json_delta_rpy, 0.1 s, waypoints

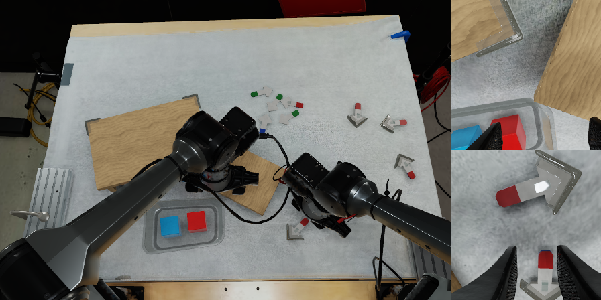R 181 -112 37, 2 2 -100, -72 -70 -3, 29. L 222 78 100, 0 -1 -100, -7 -100 1, 60. Camera 18 48 837, 36 2 -93, -1 -100 -2

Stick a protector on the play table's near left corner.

{"right": {"position": {"x": 19.4, "y": -5.4, "z": 16.9}, "rotation": {"roll": 1.8, "pitch": -2.3, "yaw": 3.1}}, "left": {"rotation": {"roll": 0.4, "pitch": 0.0, "yaw": 0.3}}}
